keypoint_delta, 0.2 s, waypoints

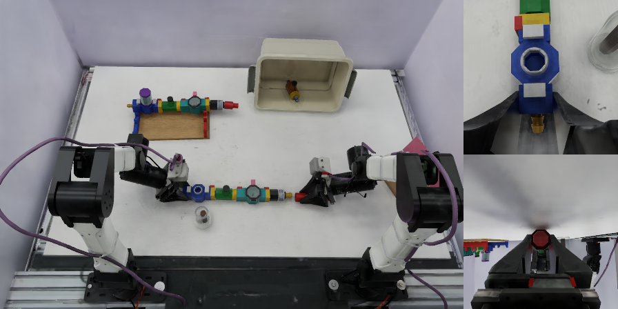R 216 930 432, -90 43 3, -4 -2 -100, 25. L -122 930 443, 87 50 -3, -2 -1 -100, 30. Camera 954, 1 85 52, 100 -1 0

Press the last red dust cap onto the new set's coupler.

R496499501498494481500497531 L500500499501501532499499472
